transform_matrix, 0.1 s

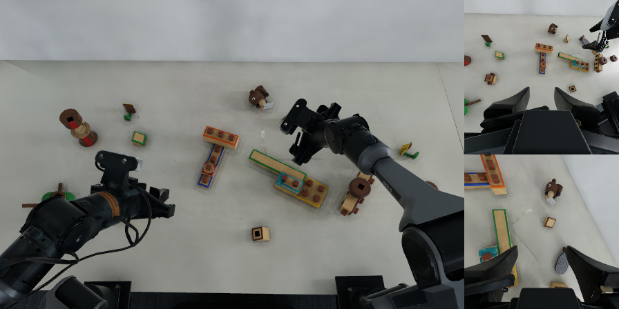R 391 -176 124, 47 12 -88, 75 -58 32, 87. L 202 161 231, 48 -32 -82, -30 -94 19, 44. Camera 2 2 849, 42 1 -91, 1 -100 0
right matrix: 0.469 0.751 0.465 0.391 0.807 -0.579 0.120 -0.176 0.360 0.319 -0.877 0.124; gripper: 0.087
left matrix: 0.826 -0.296 0.479 0.202 -0.149 -0.935 -0.320 0.161 0.543 0.193 -0.817 0.231; gripper: 0.044

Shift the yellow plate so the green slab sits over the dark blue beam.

right matrix: 0.453 0.871 0.190 0.322 0.849 -0.486 0.205 -0.159 0.271 0.068 -0.960 0.096
left matrix: 0.826 -0.296 0.480 0.202 -0.149 -0.935 -0.320 0.161 0.544 0.193 -0.817 0.231; gripper: 0.045
